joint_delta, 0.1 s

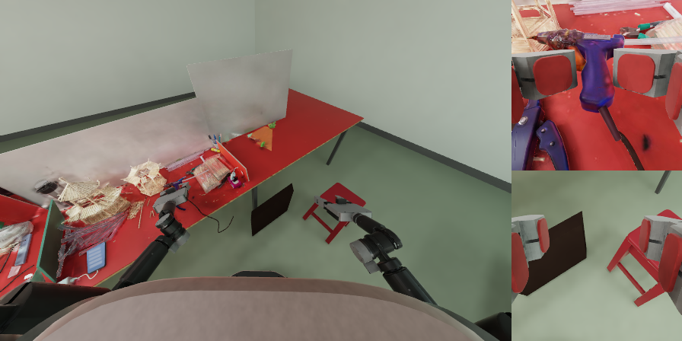R joints -108 92 -112 109 -28 -48 -154, 538 -407 60, 75 0 -67, -1 -100 -2, 106. L joints -89 -108 96 -72 78 39 -78, 607 515 70, 74 40 -53, 47 -88 -1, 3. Torso joints 131. Base. Camera 81 1 808, 67 2 -74, 1 -100 -1

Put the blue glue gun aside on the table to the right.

L503496500487493503511497 B500500500
